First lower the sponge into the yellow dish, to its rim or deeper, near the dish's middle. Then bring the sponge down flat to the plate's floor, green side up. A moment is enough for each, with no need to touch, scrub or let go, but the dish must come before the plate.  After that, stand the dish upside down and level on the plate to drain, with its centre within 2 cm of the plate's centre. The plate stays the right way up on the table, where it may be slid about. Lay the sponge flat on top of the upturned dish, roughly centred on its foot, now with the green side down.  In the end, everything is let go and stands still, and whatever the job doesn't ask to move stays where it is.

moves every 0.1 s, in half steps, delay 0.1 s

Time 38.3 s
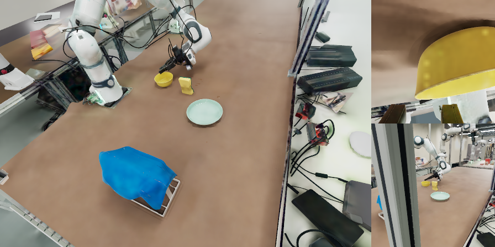C548 R437648495412545482511481402030e418532495

R500518502
R500518500
R500516502
R502514501
R502516501
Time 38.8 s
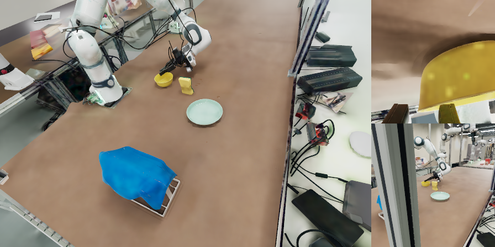C548 R437652495412545482510481402030e419533495

R502512501
R502508501
hold
hold
hold
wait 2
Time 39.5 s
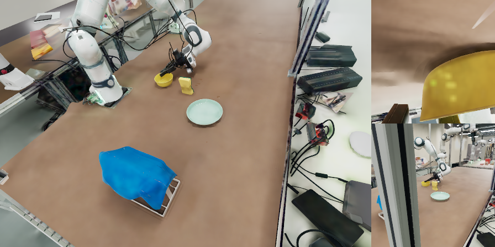C548 R437654495412545482510481402030e420535495

hold
hold
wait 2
R500500500500500500470
R500498500500500500470
R498498500500500500472
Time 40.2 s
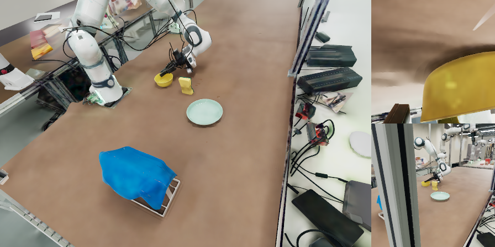C548 R437654495412545482510481402021e420535495

R500500500500500500479
R500500500500500500486
R500500500500500500492
hold
hold
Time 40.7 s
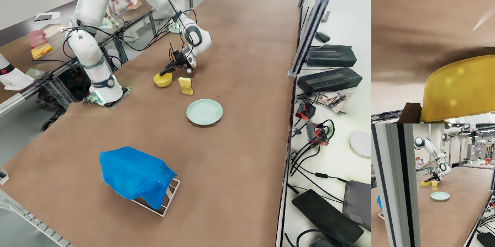C548 R437654495412545482510481402004e420534495

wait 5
R500482500
R500464500
R510424483489504490497
R523402466479510480497
R532402451470514470497
